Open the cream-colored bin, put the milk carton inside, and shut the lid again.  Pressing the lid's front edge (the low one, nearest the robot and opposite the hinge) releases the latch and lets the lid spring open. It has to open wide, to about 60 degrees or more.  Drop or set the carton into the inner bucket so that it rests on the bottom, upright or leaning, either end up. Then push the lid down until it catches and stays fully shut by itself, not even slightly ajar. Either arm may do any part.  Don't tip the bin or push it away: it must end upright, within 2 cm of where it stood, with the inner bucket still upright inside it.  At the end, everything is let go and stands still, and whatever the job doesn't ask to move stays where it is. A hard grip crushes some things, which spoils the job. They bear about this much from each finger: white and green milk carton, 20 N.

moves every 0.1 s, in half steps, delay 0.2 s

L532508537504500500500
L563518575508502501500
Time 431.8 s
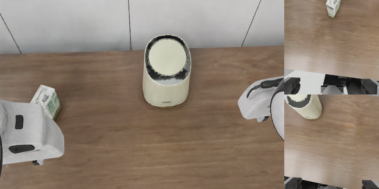C560 R563636317500600501598499519078e584577198 L441638294498600498599502514079e459577177

L594528606510502501500
L614538626508502499500
L619544636506502499500
L617546640506500497500
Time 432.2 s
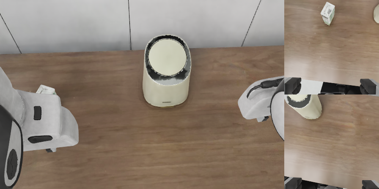C560 R563636317500600501598499519078e584577198 L448639303497600506599503512077e459575181

L613548642506500497500
L613548640507500495500
L611550638507500495500
L611554636507500495500
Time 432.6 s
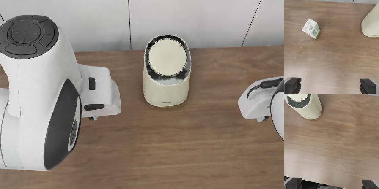C560 R563636317500600501598499519078e584577198 L465644321496599513599503510077e459570197

L611558636508500497500
L609560635508500501500
L607564635510502501500
L607566635510502501500
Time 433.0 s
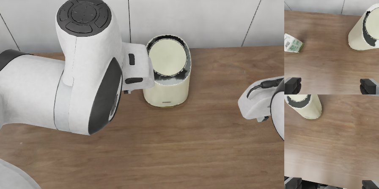C560 R563636317500600501598499519078e584577198 L481650339498598519600500509077e459568216

L600562628508502501500
L591560620508500501500
L571548595
L553536574
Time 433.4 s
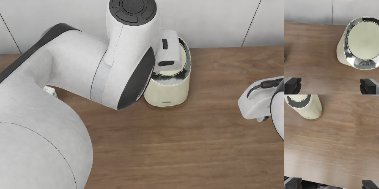C560 R563635317500600501598499519078e584577198 L495658356498597525600500508077e460571236

L531522547
L517512530
L508506517
L505506509
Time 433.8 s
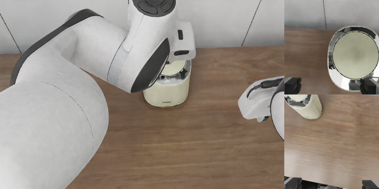C560 R563635317500600501598499519078e584577198 L503663366499596527600499507077e461575248

L503508506
L504508504
L504508504
L504508504
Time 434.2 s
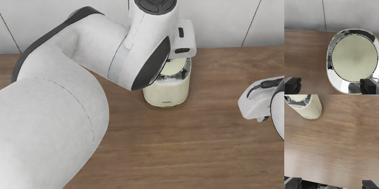C560 R563635317500600501598499519078e584577198 L503662367499596527600499508077e461575249

L504506504
L502504502
hold
hold
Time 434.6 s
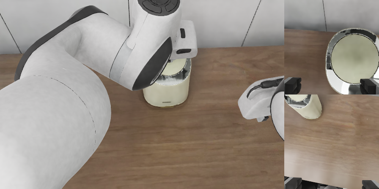C560 R563635317500600501598499519078e584577198 L504663367498596527600500508077e461576250

hold
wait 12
L501518506502502500500
L503538514
L505554515
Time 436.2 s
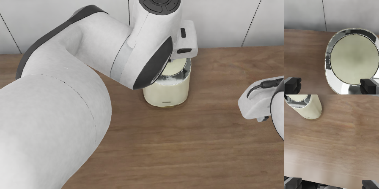C560 R563635317500600501598499519078e584577198 L504664367498596527600500508077e461576251

L505568513
L505568511
L503560508
L501544508
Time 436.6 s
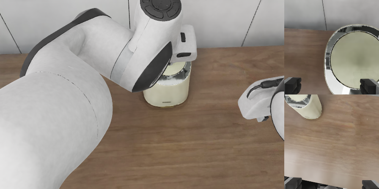C560 R563635317500600501598499519078e584577198 L504669368497596527600501507077e461577253

L501532508
L501522508
L501516508
L501514506
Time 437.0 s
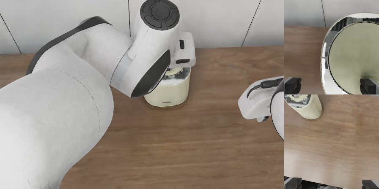C560 R563635317500600501598499519078e584577198 L504674368497596526600501507077e461579256

L499512506
L499512506
L499512506
L499512506
L502510504
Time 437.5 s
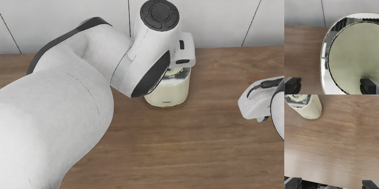C560 R563635317500600501598499519078e584577198 L504674369498596527600500507077e461579256

L502510502
L502508502
L502508502
L500508502
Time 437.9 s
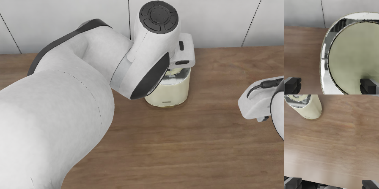C560 R563635317500600501598499519078e584577198 L504675369498596528600500507077e461579256

L500484500
L500460500
L498444478
L496430455502500500500
L468420422508494501500
L438416393512490501500
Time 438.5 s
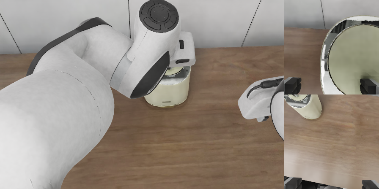C560 R563635317500600501598499519078e584577198 L504674369498596529600500507077e461579256

L387428400514466501500
L343442418516444502500
L315464443516426504500
L309482463516420506500
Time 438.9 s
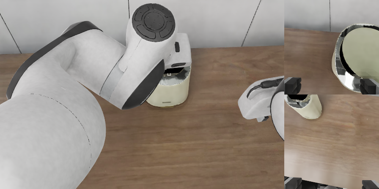C560 R563635317500600501598499519078e584577198 L500665363496594534599501511077e460573245

L320512474514416505500
L333534479512414505500
L345556481509412507500
L355570484507412509500
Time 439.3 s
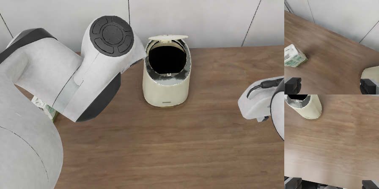C560 R563635317500600501598499519078e584577198 L468663357477590536584500554077e457570235

L372576491503420508500
L386576499501428508500
L413556505501444506500
L435536512501460506500
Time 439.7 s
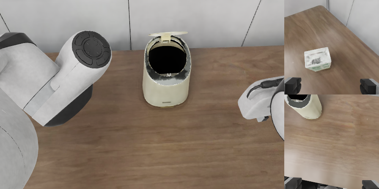C560 R563635317500600501598499519078e584577198 L447674354460588526553499585077e454571239

L462514514500476504500
L479498512500486504500
L487488509500492504500
L489486507
